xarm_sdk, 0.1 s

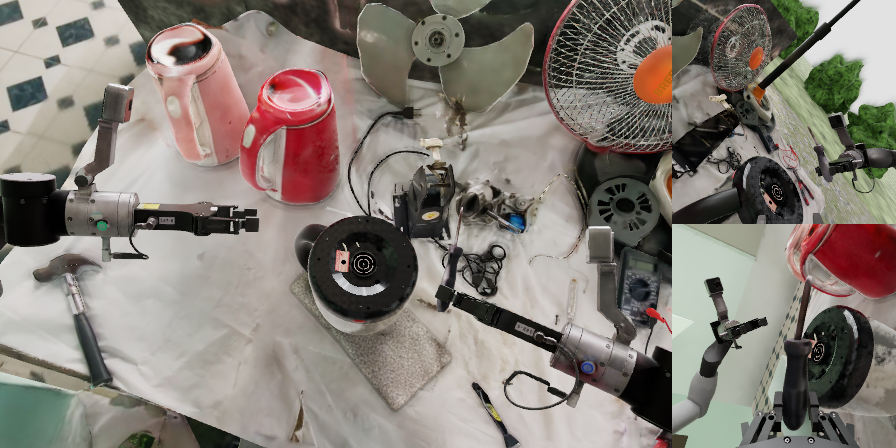R 340 -108 287, 32 93 -19, 32 -30 -90, 24. L 387 169 308, 24 -95 -21, -57 -31 76, 46. Camera 129 1 901, 42 8 -91, 18 -98 0
right.set_servo_cartesian([340.2, -107.8, 286.6, -101.9, -23.1, -14.4])
right.set_gripper_position(286)
left.set_servo_cartesian([387.4, 169.4, 307.7, 105.4, -38.1, 4.6])
left.set_gripper_position(553)

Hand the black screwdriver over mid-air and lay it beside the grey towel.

right.set_servo_cartesian([343.3, -79.3, 292.2, -96.9, -24.9, -13.0])
right.set_gripper_position(0)
left.set_servo_cartesian([385.8, 134.0, 315.5, 98.5, -35.9, 7.4])
left.set_gripper_position(545)
